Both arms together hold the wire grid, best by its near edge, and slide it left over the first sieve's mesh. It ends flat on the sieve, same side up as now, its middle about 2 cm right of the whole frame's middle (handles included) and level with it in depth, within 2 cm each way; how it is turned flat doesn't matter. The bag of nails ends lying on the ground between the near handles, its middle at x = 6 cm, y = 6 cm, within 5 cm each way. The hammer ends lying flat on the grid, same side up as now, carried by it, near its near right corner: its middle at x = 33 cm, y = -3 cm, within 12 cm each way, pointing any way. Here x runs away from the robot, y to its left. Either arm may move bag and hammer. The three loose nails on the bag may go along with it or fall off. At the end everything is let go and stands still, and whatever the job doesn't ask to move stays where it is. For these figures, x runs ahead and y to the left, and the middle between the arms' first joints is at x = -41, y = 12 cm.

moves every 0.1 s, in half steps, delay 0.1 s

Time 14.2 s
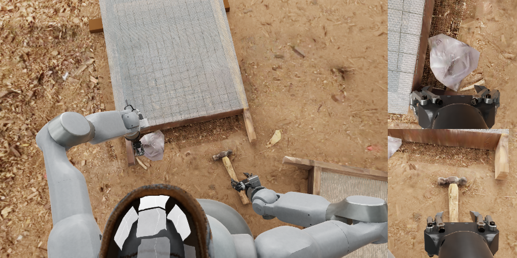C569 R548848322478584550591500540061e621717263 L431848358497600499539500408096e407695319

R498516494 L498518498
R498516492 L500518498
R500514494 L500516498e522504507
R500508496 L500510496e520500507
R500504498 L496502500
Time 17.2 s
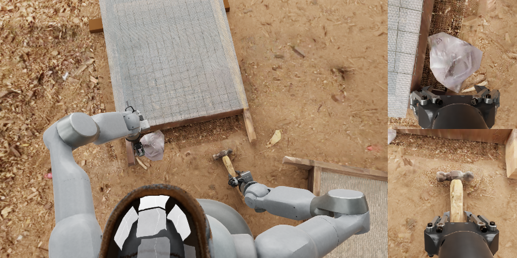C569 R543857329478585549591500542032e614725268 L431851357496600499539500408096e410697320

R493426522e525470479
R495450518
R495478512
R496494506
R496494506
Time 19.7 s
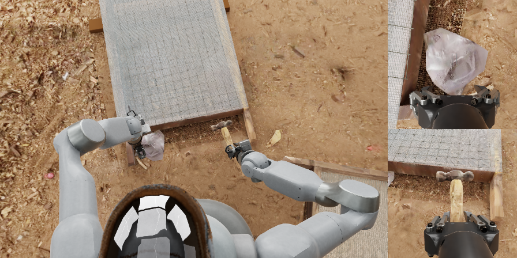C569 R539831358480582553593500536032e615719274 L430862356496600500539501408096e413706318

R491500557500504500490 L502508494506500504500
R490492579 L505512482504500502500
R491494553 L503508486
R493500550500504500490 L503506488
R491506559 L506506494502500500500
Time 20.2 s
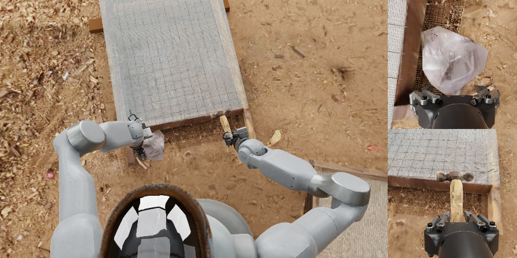C569 R537831370482583553594500533032e610722279 L431863356494600504539506408096e413707318

R488498579502504502490 L508508494
R493496552 L508506492e510500503
R494502546502504500490 L512502495e514498505
R491506559 L514498499
R488498579502504502490 L516496503
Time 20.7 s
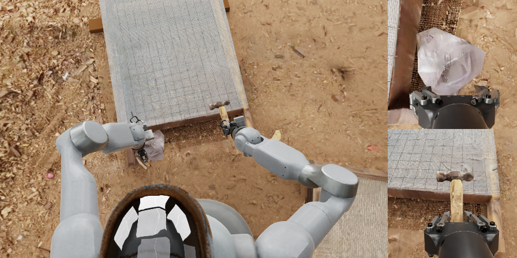C569 R535832384483582554595499531032e604725286 L433865355494600505539507408096e415707318

R493496552 L512498499
R495500548 L522500499
R491506559498504500490 L528500497500500496500
R490500579 L538500496500500492500
R491498551 L520502493
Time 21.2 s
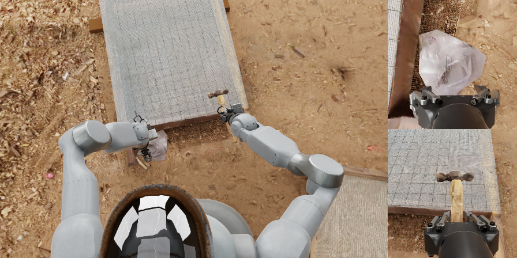C569 R533831400483582555596500529032e595726294 L438864356496600506539507408096e416707319

R493500548502504500490 L526504493500500494500
R493506560 L540504490499500490500
R488502577502504502490 L550502489499502488500
R488506579502506502490 L557502489497502488500
R490518575 L563504489497500486500
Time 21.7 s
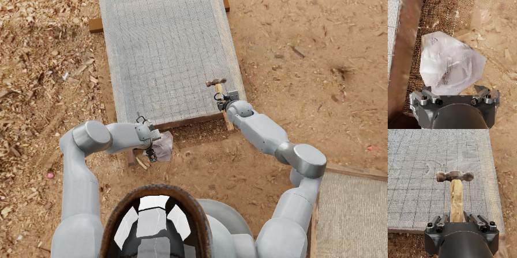C569 R531832415484581557597501526032e582727302 L447865355504600506539504408096e416709318

R493518556 L552504491497500488500e496518492
R494526544 L552504491499500490500e491520490
R496540540 L565504488501500486500
R499528526 L549504485501500490500
R499520516 L551504481502500492500
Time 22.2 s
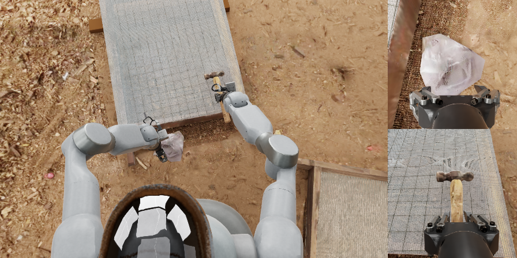C569 R529839426485581557597501525032e565729309 L461865355514599508540502408096e417712317

R499520516 L565504483501500488500
R501516510 L553504481499502490500
R500506504500502498521 L551504481501502490500e493522488
R502502502500502498521 L563504485503500488500e491528484
R504502500500502500519 L549504481499500490500
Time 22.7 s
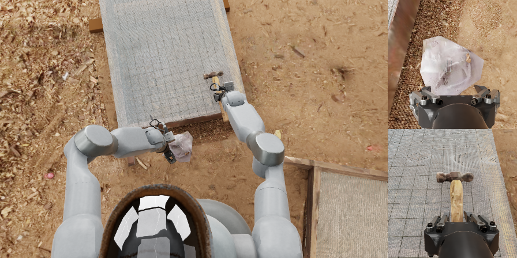C569 R528841428485580558597500525040e557730310 L472865355521597511540502408097e417714316

R504506496500500500506 L551504481500502492500
R504508494 L563504483503502488500
R504508494 L553504481501502490500e499524488
R505486482 L545504482500500494500e499526486
R506462472 L557504485500498494500
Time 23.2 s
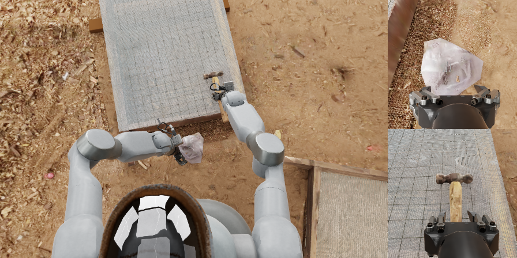C569 R529840427486580558597499524052e562729309 L486865353529595514540501408097e419719314

R508442466e609472484 L559504483
R506436464e599468483 L547504483
R506446468 L528504491
R506450464 L526504491e505520490
R506440464 L526504491e503520488
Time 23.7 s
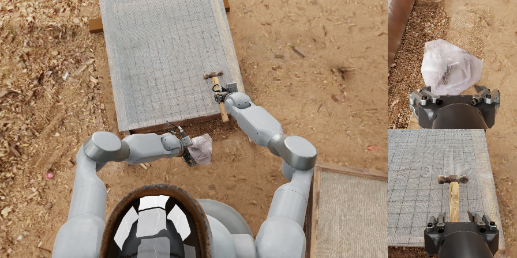C569 R531828419486580558597500524052e580724306 L497864352531594514540501408097e422722314

R503456480 L502496492
R500482494 L476486495
L456464500
Re501484510 L458446504
Re501480512 L478460501
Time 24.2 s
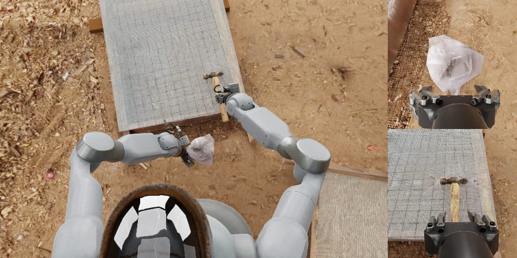C569 R531822416485580558597501524052e587722303 L491859352530594514541501409097e416720313

R504500500 L488464495
L488462493
L482458503
L490466501
L494472496
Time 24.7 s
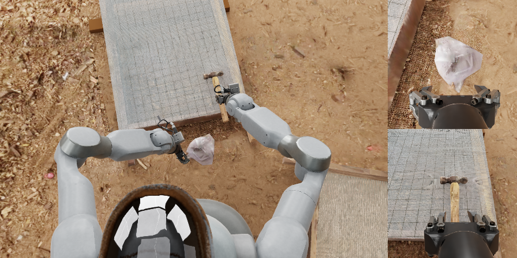C569 R531822415485580558597500524052e587720304 L488851352531594514540500408097e408713314

Re499482512 L494476498
Re499482512 L496478500
L496482500
L496482500
L496482500e498476508
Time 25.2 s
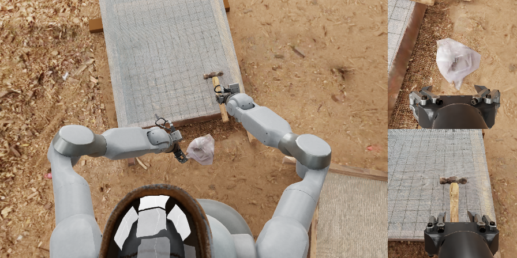C569 R532822416486580558597500524052e587718306 L486847352531594514540500408097e406710314

L496482502e501472510
L498488500
Re496488508 L500494496
Re496488508 L502498498
hold
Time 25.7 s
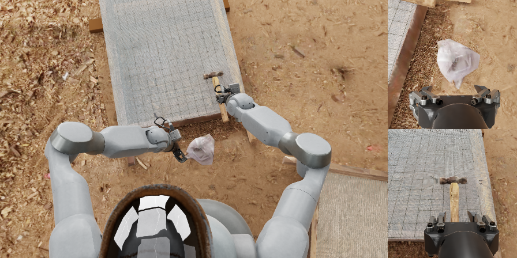C569 R532822416486580558597500524052e587717306 L486844351531594514540500408097e405706315

hold
hold
hold
hold
hold
hold
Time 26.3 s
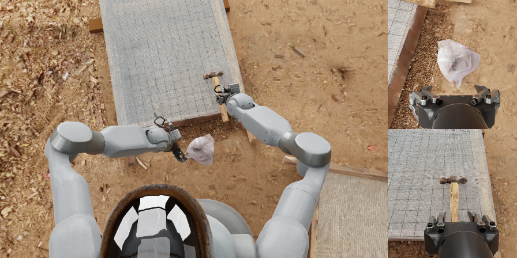C569 R532822415486580558597500524052e587716307 L486844352531594514540500408097e405706315

hold
hold
hold
hold
hold
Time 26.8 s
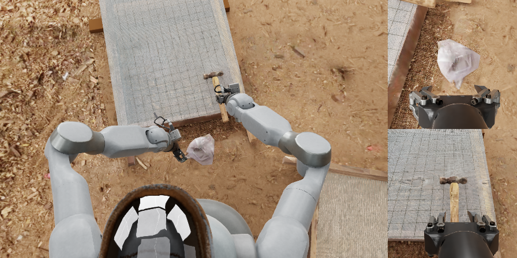C569 R532822416485580558597500524052e587716307 L486844352531594514540500408097e405706315

hold
hold
hold
hold
hold
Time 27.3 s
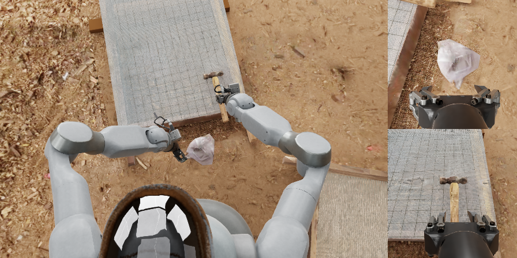C569 R532822416485580558597500524052e587716307 L486844352531594514540500408097e405706315

hold
hold
hold
hold
hold
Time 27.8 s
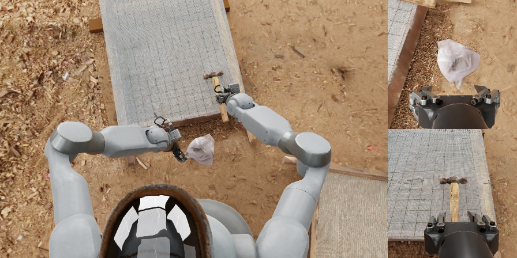C569 R532822416485580558597500524052e587716307 L486844352531594514540500408097e405706315

done
